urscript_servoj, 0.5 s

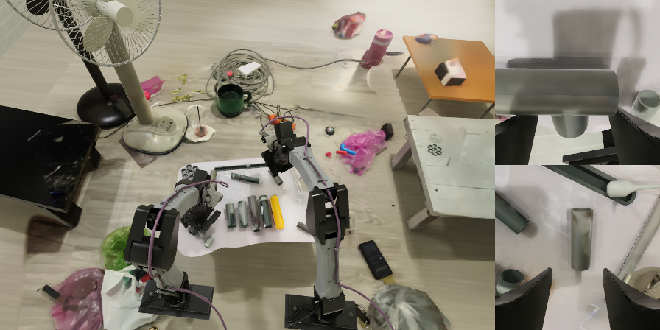R joints 19 128 111 -50 -6 -17, 471 -68 77, 34 22 -92, 59 -81 3, 51. L joints -6 94 51 -48 0 22, 225 220 17, -1 -1 -100, -46 -89 1, 70. Camera -110 21 985, 55 3 -84, 9 -100 2
servoj([0.3240, 2.2358, 1.9454, -0.8811, -0.0985, -0.2995]) # right
rq_move(105) # right
servoj([-0.1010, 1.6436, 0.8960, -0.8303, 0.0077, 0.3780]) # left
rq_move(51) # left

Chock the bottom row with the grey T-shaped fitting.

rq_move(107) # right
servoj([-0.0982, 1.6436, 0.9057, -0.8304, 0.0076, 0.3715]) # left
rq_move(61) # left
